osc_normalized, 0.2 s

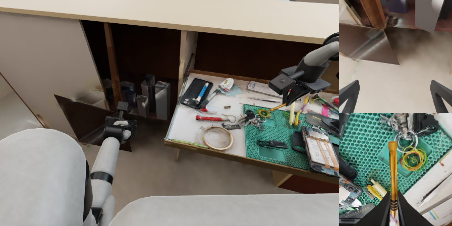R 441 -311 81, 0 1 -100, 92 38 0, 8. L 598 273 -195, 75 13 -65, -1 -98 -21, 89. Base. Camera 63 60 419, 70 -2 -71, -2 -100 1

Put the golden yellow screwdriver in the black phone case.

[0.173, 0.346, 0.013, -0.002, 0.004, 0.227, 1.00, 0.000, 0.000, 0.000, 0.000, 0.000, 0.000, -0.98, 0.000, 0.000, 0.000]
